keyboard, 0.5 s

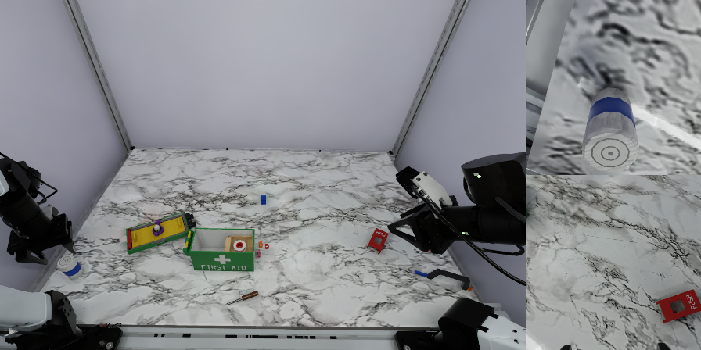R 284 406 334, -44 69 57, 80 1 60, 44. L -482 548 345, 0 100 0, 86 0 51, 56. Camera 643, 1 65 76, 100 -1 0

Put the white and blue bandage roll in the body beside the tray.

L> d1 f17 s1 x1
